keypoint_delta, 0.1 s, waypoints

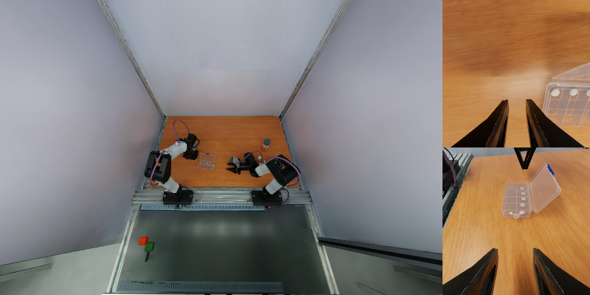R 51 907 364, -90 42 15, 17 2 98, 36. L -219 911 437, 2 100 8, 99 -1 -14, 19. Camera 967, 0 86 50, 100 0 0

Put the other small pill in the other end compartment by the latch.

R500501500499500495500500504 L441500519502500479494500485
